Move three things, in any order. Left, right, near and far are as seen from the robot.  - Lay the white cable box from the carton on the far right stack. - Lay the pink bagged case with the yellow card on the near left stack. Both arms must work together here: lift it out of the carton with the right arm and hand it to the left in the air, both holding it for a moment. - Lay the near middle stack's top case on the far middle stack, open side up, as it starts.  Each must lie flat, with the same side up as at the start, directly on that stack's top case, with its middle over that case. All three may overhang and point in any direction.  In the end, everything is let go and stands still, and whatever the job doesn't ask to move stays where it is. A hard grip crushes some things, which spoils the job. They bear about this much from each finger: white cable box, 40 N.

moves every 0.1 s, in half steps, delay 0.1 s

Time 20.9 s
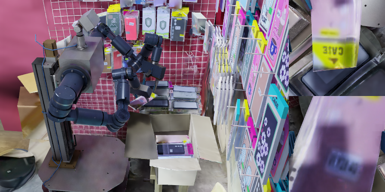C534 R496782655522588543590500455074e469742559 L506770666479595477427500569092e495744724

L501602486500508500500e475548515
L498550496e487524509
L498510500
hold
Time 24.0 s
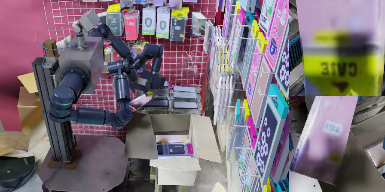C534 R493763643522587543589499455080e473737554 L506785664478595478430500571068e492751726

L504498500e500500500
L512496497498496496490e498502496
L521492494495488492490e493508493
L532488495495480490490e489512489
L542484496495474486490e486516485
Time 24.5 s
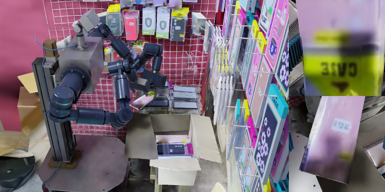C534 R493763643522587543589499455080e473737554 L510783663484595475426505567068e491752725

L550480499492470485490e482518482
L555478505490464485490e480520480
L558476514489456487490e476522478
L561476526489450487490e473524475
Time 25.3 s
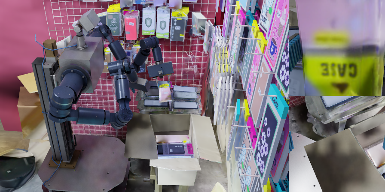C534 R493763643522587543589499455080e473737554 L534774674524590465403526499068e481761715

L519504593486430503490e463520470
L504514600487428507490e463518470
L486524604489430511490e463516472
L472532601489430513490e465514473
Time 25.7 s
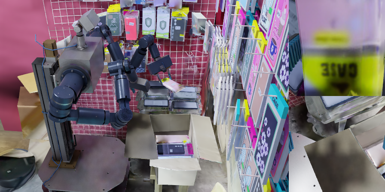C534 R493763643522587543589499455080e473737554 L537775695539588473418520447068e473765709

L457536597489434515490e465512473
L444538588492438517490e467510475
L439538578494442517490e470508479
L436536567494450517490e472506481
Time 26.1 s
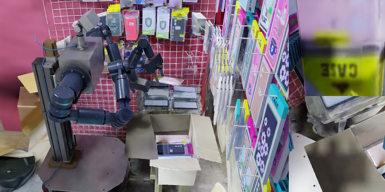C534 R493763643522587543589499455080e473737554 L527783716538591487452507412068e466767704

L439530552493458515490e478504484
L448526539497466512490e481504486
L461520528499474508490e485502489
L477510514498486504490e491502495
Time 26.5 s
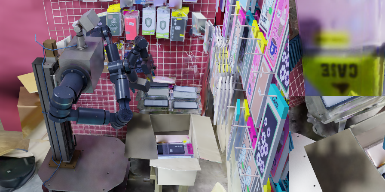C534 R493763643522587543589499455080e473737554 L515789727532595494480501402068e461768700

L492504505e500500500
hold
hold
hold
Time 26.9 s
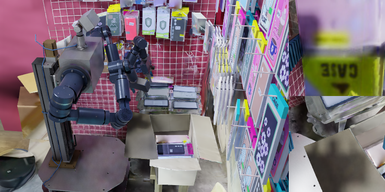C534 R493763643522587543589499455080e473737554 L513790728531595495484500401068e460769700

hold
L500508500
L498518500
L498520498
L500520500
L500516500
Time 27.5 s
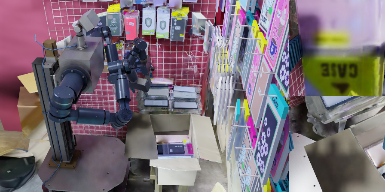C534 R493763643522587543589499455080e473737554 L513793728531595495484500401068e457770699

L498510500
L500506500500500502516
L500502500500500502516
L500500500500500500505
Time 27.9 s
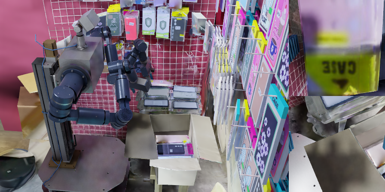C534 R493763643522587543589499455080e473737554 L513796728530595495484500401081e456771699

hold
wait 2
L516468494
L531438491
L545434485500500498509
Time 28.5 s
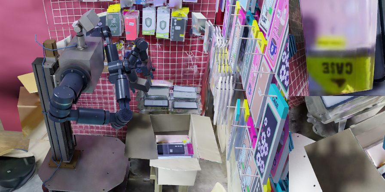C534 R493763643522587543589499455080e473737554 L515791727529596495484499401084e460768699

L552442481500500500509
L531468489
L508490497
hold
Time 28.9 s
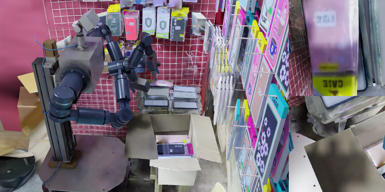C534 R493763643522587543589499455080e473737554 L523782724530595495484500401093e470761699

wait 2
R522504496502508502500e498504498
R574514477504530504500e495516492
R635534442505554506500e490528485
R675562398501572508500e486538479
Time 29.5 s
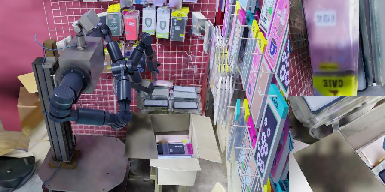C534 R505766639528587541581502441080e472739553 L523782724529595495484500401093e470761699

R682594349495584509500e481544476
R660620307489586509500e477550472
R617634285483580510500e475548472
R570628294479566510500e476542476
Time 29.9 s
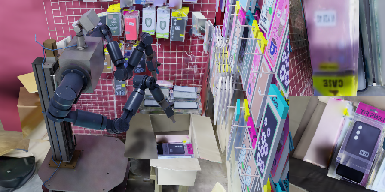C534 R541787603540590514531501405080e468748548 L523782724529595495484500401093e470761699

R531604332479548508500e480532482
R510564397486528505500e487518489
R502524462496510502500e496506496
R501504494
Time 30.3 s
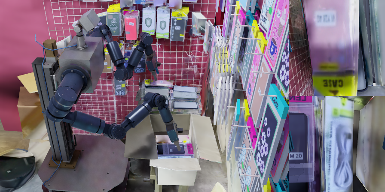C534 R548806573536593491501490400080e464755545 L523782724529595495484500401093e470761699

hold
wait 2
R491546495e481522496
R467634487e446562487
R452650487e436566484
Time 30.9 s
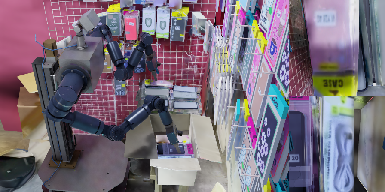C534 R547814573537593492500491400080e462758544 L523782724529595495484500401093e470761699

R471574491e467532493
R496514498
hold
hold
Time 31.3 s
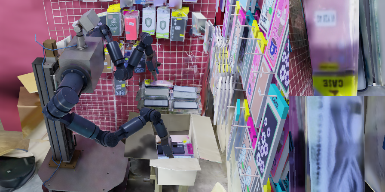C534 R541829571536593491500490400080e455765543 L523782724529595495484500401093e470761699

hold
R500510502
R498520504
R498524504
R498526504502500500500
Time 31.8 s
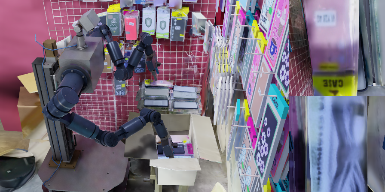C534 R542831571536593491500490400080e454765543 L523782724529595495484500401093e470761699

R500516504
R500512500
R500516500
R500514500
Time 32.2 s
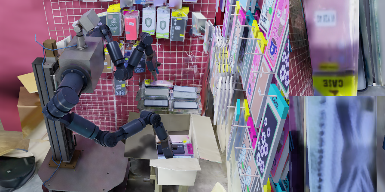C534 R542835572536593492500491400080e454766543 L523782724529595495484500401093e470761699

R500510500
R498506502500500500461
R498502502500500500461
R500500500500500500480
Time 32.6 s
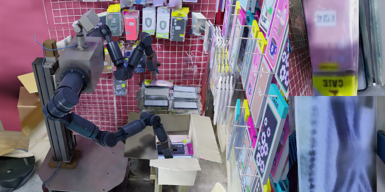C534 R542837571537593491500491400061e453766544 L523782724529595495484500401093e470761699

R500500500500500502483
R500500500500500502483
R500500502500500500483
hold
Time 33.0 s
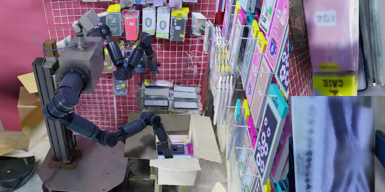C534 R542837571536593492500491400058e454766544 L523782724529595495484500401093e470761699

hold
R504458502
R509416505
R509402507
R507402507
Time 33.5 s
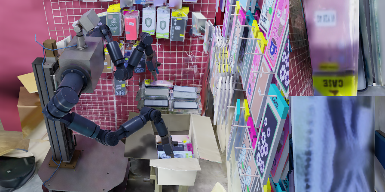C534 R542826573536593492500491400058e456764544 L523782724529595495484500401093e470761699

R507404507
R505404508
R505402508
R505400510
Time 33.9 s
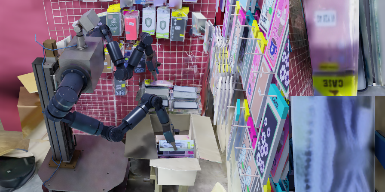C534 R543805574536593492500491400057e462758545 L523782724529595495484500401093e470761699

R505444506
R502488502
hold
hold
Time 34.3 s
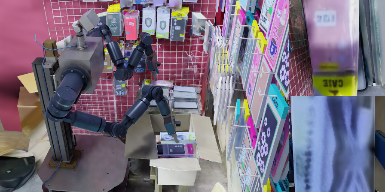C534 R544795575536593492500491400057e466752546 L523782724529595495484500401093e470761699

hold
R496492524502492500490e502496504
R485474590504472498490e506486518
R458456667506448495490e510474537
R421446717506428495490e509466549
R380450727504418496490e508462558
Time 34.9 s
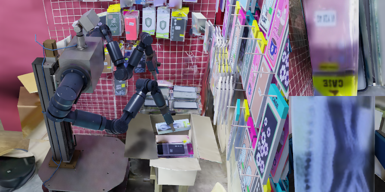C534 R537789601538592505528494404057e467749552 L523782724529595495484500401093e470761699

R348464706500418498490e504462558
R338482665494426501490e501462554
R358496613492442503490e500468544
R411502559494464503490e499482526
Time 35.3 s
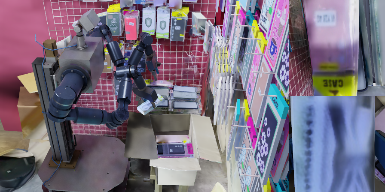C534 R505783642529593524576493436057e468742563 L523782724529595495484500401093e470761699

R468500519498486500490e499494508
R494500503
hold
hold
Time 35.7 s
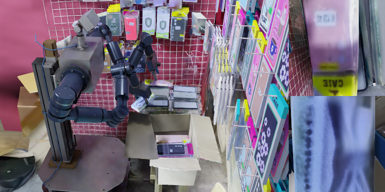C534 R497783647526593526583492445057e468740566 L523782724530595495484500401093e470761700

hold
L504498498500502498500e500500500
L513492489500508496500e504500504
L526486479499516492500e509498507
L537478468501524490500e511496509
L542472456501534488500e515496513
L545466445500540484500e518496516
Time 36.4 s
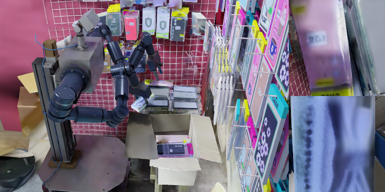C534 R497783647526593526583492445057e468740566 L529778718534593490469501405093e472761701

L544462435502544484500e520494518
L539460424504552483500e522492520
L532462416504556483500e524490522
L520464414505556485500e524490522
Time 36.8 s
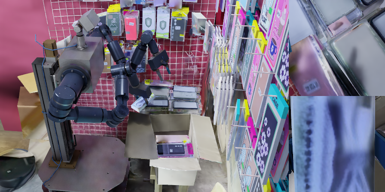C534 R497783647526593526583492445057e468740566 L538770703540589478438508422093e476760705

L507466409507560487500e526488523
L493472410509562489500e527486525
L479480412509562493500e526486523
L466488419510562495500e524484524
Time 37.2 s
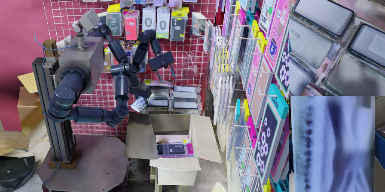C534 R497783647526593526583492445057e468740566 L538763683534587465411519459093e482757710

L455496428510560497500e523486526
L446504439510558501500e522484524
L441508452510554503500e520484522
L438510462511550505500e520484522
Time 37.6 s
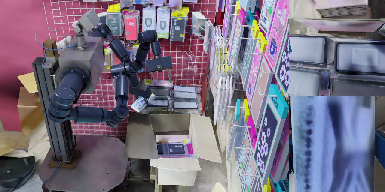C534 R497783647526593526583492445057e468740566 L528763668517590459402521505093e487754715

L437514472511546507500e518484520
L440516484509540507500e516486519
L445516491509536509500e514488517
L451512497509530509500e511488511
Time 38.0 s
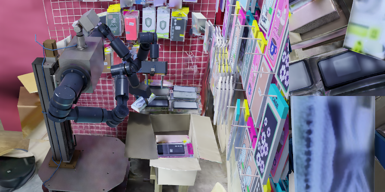C534 R497783647526593526583492445057e468740566 L514766662499593463409514539093e490751719

L460508498507522507500e509490509
L472508501505516506500e507494509
L484504502502510502500e503498506
L494500501e500500502
